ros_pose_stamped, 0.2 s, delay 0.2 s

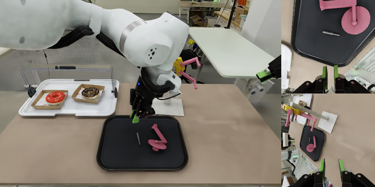R 463 -457 258, 12 70 -71, 32 -70 -64, 33. L 351 23 151, -8 31 -95, -89 -45 -7, 18. Camera -56 14 581, 79 -2 -62, -1 -100 2
right_pose: {position: {x: 0.4631, y: -0.4571, z: 0.2582}, orientation: {x: -0.915, y: -0.127, z: -0.118, w: 0.365}}
right_gripper: {position: 0.0334}
left_pose: {position: {x: 0.3513, y: 0.0233, z: 0.1509}, orientation: {x: -0.844, y: 0.512, z: 0.117, w: 0.112}}
left_gripper: {position: 0.0179}

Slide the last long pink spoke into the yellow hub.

right_pose: {position: {x: 0.4606, y: -0.4654, z: 0.2555}, orientation: {x: -0.922, y: -0.109, z: -0.092, w: 0.360}}
right_gripper: {position: 0.0335}
left_pose: {position: {x: 0.3444, y: -0.0860, z: 0.1079}, orientation: {x: -0.842, y: 0.513, z: 0.120, w: 0.118}}
